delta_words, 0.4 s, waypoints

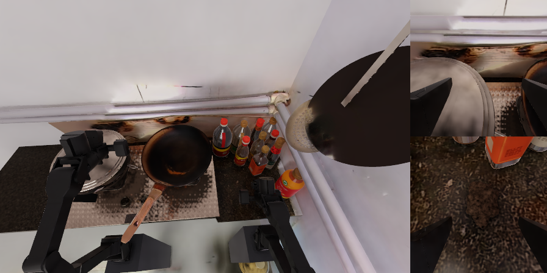R 240 819 279, 0 84 55, 100 0 1, 82. L -394 528 393, -5 49 87, 100 0 6, 86. Camera 885, -1 79 62, 100 2 0

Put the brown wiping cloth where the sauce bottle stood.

R down 49 away 36 cw 4 close 1 L right 0
